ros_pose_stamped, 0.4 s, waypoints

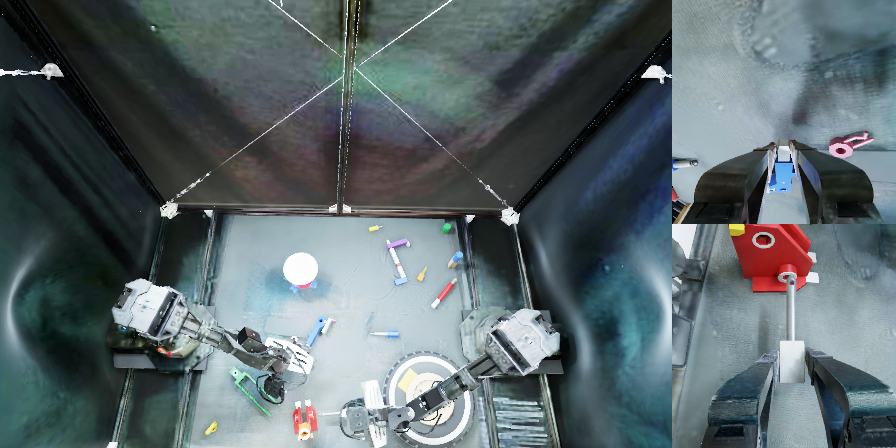R -200 -26 57, -1 70 -71, 98 13 12, 20. L -34 96 33, 22 -37 -90, 40 88 -27, 9. Camera -213 27 1238, 44 -1 -90, 1 -100 2
right_pose: {position: {x: -0.1998, y: -0.0265, z: 0.0567}, orientation: {x: -0.593, y: -0.711, z: -0.288, w: 0.246}}
right_gripper: {position: 0.0199}
left_pose: {position: {x: -0.0338, y: 0.0964, z: 0.0332}, orientation: {x: 0.181, y: 0.958, z: -0.167, w: 0.148}}
left_gripper: {position: 0.0095}

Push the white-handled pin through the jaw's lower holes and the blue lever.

right_pose: {position: {x: -0.1977, y: -0.0218, z: 0.0780}, orientation: {x: -0.556, y: -0.734, z: -0.289, w: 0.263}}
right_gripper: {position: 0.0000}
left_pose: {position: {x: -0.0858, y: 0.0948, z: 0.0837}, orientation: {x: -0.107, y: 0.956, z: -0.274, w: -0.012}}
left_gripper: {position: 0.0000}
